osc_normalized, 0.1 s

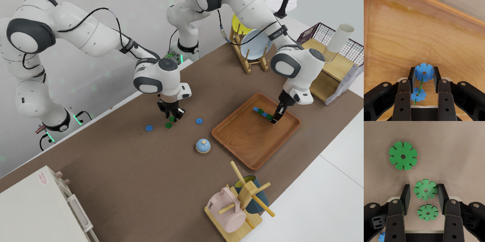R 349 6 11, 0 0 -100, 94 33 0, 42. L 683 353 37, 1 -26 -97, 32 -91 25, 32. Camera 877 -376 957, -42 36 -83, 65 76 -1

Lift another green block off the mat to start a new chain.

[0.000, 0.000, 0.000, 0.003, -0.001, 0.002, 0.15, 0.000, 0.000, 0.000, 0.000, 0.000, 0.000, -0.10]
